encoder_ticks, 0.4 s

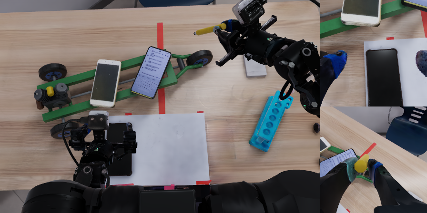R joints 38 58 -41 98 64 10 -31, 399 -119 297, 69 56 -46, 63 -78 -1, 13. L joints 30 -20 11 109 -16 12 23, 238 158 104, 76 -6 -65, -7 -100 1, 92. Camera 12 15 890, 33 1 -94, -4 -100 -2
2475,2704,1586,3163,2776,2158,1697,13,2388,1816,2173,3292,1867,2184,2314,92

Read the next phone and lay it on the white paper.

2475,2704,1586,3163,2776,2158,1697,0,2222,1789,2156,3237,1820,2132,2424,93
